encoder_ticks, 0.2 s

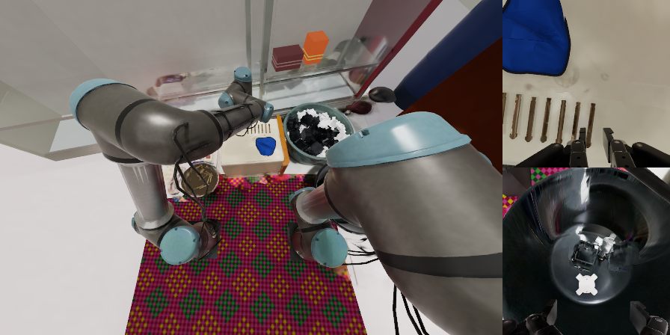R joints 16 -97 132 -125 -90 21, 227 -571 94, -1 0 -100, 100 -8 -1, 87. L joints 62 -58 90 -122 -91 -38, 637 49 46, -1 -1 -100, -18 98 -1, 24. Camera 67 9 747, 38 1 -93, 2 -100 -1
2230,949,3547,624,1021,2283,87,2750,1391,3077,656,1009,1611,24

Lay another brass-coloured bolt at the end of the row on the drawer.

2230,949,3547,624,1021,2283,88,2777,1325,3061,732,1023,1504,22
